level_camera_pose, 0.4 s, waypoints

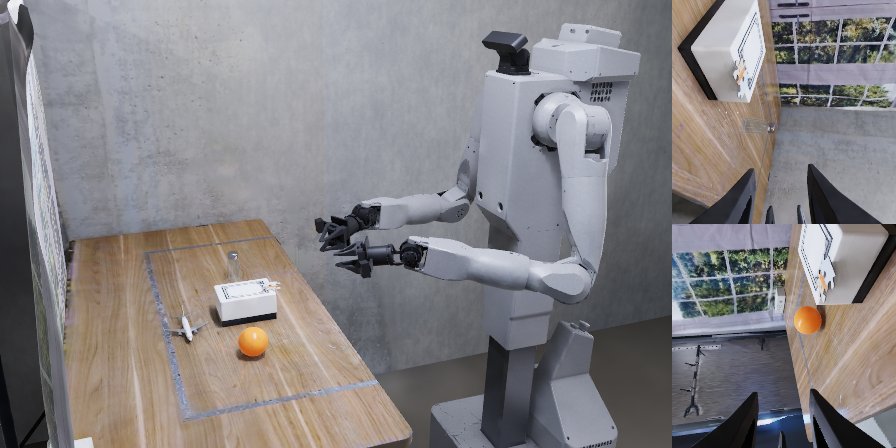R -39 740 1843, -63 18 -75, 11 98 14, 32. L 7 734 1715, -98 16 16, -16 -99 2, 32. Base. Camera 914, 0 34 94, 100 0 0
R490685711437518425511598514032 L502684679402516516484401502032 B500500500

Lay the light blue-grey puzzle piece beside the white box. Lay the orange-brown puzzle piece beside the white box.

R490685711437518424511598514032 L502684679402516516484401502031 B520500499
